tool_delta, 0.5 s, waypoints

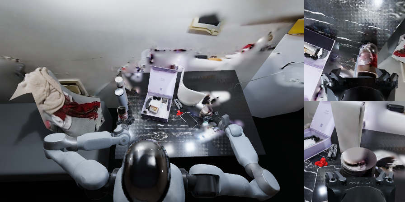R 400 1207 631, -37 52 77, 90 1 43, 80. L -214 1174 570, -4 66 75, -97 16 -20, 92. Camera 1309, -1 85 52, 100 2 0

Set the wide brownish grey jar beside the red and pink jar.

R538360501513501495459 L493417536485547456501
